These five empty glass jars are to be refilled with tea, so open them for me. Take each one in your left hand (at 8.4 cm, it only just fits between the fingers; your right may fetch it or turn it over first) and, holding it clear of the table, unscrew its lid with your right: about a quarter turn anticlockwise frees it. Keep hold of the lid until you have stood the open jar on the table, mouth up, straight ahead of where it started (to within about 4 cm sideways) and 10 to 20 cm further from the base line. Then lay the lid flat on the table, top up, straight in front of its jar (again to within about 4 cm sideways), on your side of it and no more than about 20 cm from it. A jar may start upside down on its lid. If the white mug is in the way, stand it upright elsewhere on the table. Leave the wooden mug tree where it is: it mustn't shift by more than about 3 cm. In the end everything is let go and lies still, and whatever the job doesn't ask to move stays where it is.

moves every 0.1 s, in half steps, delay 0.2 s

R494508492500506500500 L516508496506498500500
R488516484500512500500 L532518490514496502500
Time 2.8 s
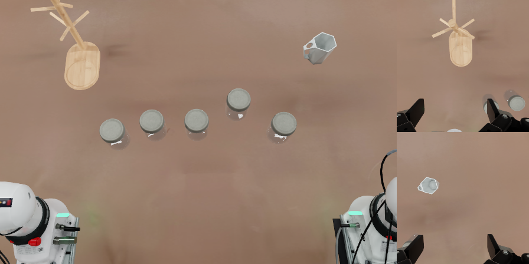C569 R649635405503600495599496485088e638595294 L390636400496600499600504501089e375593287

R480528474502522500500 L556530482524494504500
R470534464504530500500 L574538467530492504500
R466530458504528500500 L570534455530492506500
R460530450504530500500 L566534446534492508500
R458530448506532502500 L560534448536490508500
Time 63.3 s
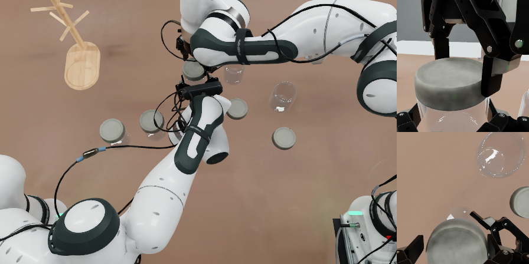C569 R495726392498600500577501436088e595630327 L493735394481525595598500519084e449658248

R500498484504504498500 L506500504
R500498484504504498500 L506500504
R502498486504506498500 L506500504
R506498492504504498500 L508500504
R510496498 L508502502
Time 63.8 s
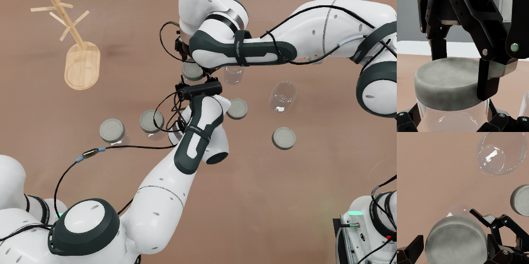C569 R494726391498600500576501435089e594630327 L492735394481524595598500519084e449658248

R512496502 L506502502
R512496504 L502504504
R508498504 L500504504
R506500504 L498504504
R502502504 L500504504
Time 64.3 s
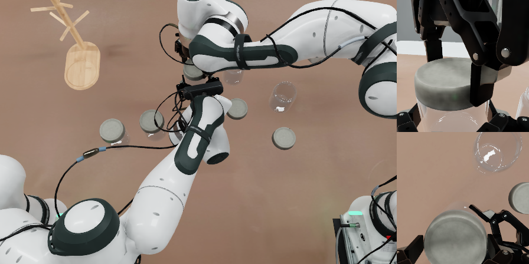C569 R494725390499600502575502434089e594629326 L493734394482524595598500519084e449657248

L500504502
hold
R496500498
R496500498
R496502498
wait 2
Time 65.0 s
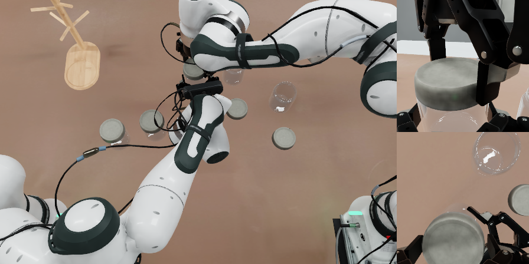C569 R495725390499600502575502434089e595628326 L493735395482525595598500519084e449657249

hold
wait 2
R498502500500500500460
R496502502500500500460
R496502502500500500460
R498502500498500498460 L500496502
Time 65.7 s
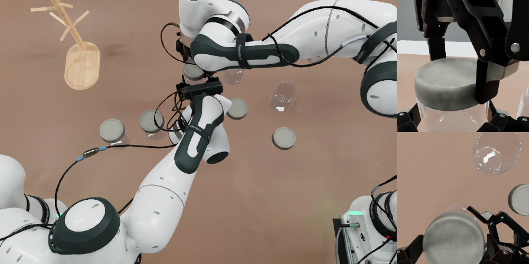C569 R495725390499600502575502434085e595628326 L493735395482525595598501519084e449658249

R498502500500472498460 L500496502
R498502500500442498460 L500496502
R498502500500404496490 L500496502
R500502500498380496490
R500504498498364496490
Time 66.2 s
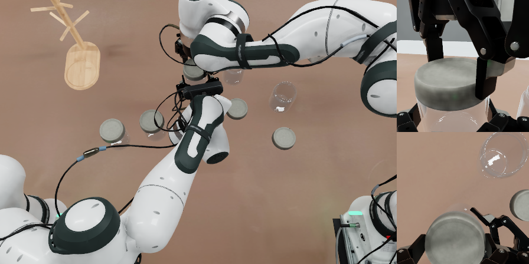C569 R494725390499600503584503445083e595629327 L493735395482525595598501519085e449658249

R502504498498360494490
R500504498500360494490
R500504498500362494490
R500504498500362494490
R502506498500362494490
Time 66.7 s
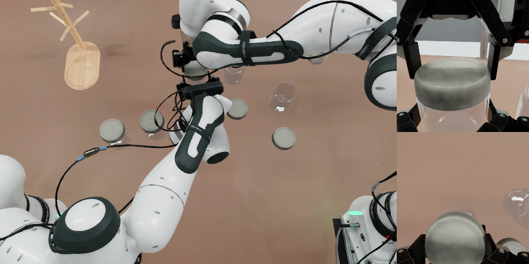C569 R494725390498600503596501527083e597631330 L494735395482525595598500519085e449658249

R502506498498380496490
R502506500498398496490
R502494502498434498490 L496506500
R502482502498464498490 L496516500
R504470502500484498490 L498524498
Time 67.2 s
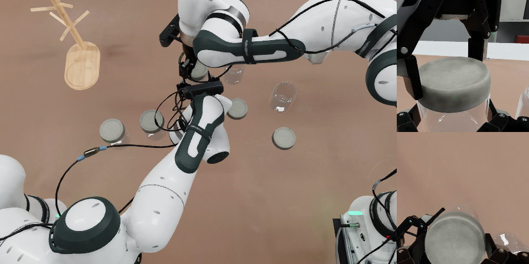C569 R494725390498600502550499587083e599633332 L494735395482525595598500519084e449658249

R504460502500494496490 L498534498
R504456502500502496490 L500546496
R506456502500508496490 L500556494
R504462500500512498490 L502556494498498494490
R502464494500516498490 L502552494498498492490
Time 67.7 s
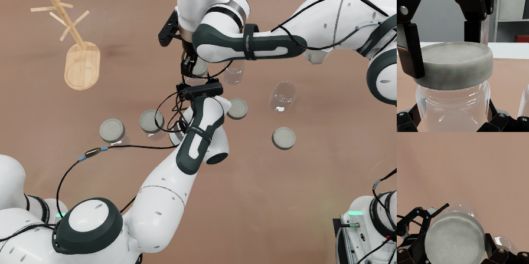C569 R494721391498600501542500591083e599633332 L493737395482524595598503518084e450660249

R502468488500518498490 L502546496498496492490
R502470486498520498490 L502542494498496492490
R500470484498518498490 L502538494498496492490
R500472484496516498490 L502536494498496492490
R500474484496514498490 L500536494498496492490
